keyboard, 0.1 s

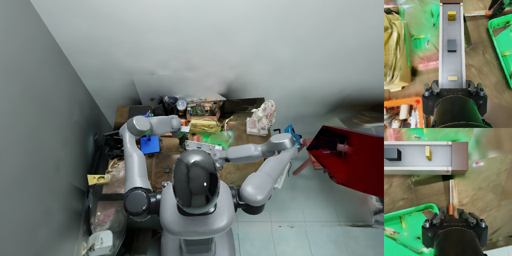R 122 1485 522, 2 99 12, 98 0 -19, 30. L -66 1476 691, 26 96 -5, -19 0 -98, 65. Camera 1502, -2 87 49, 100 2 0

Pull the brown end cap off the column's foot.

R> d1 r9 w1 L> x42
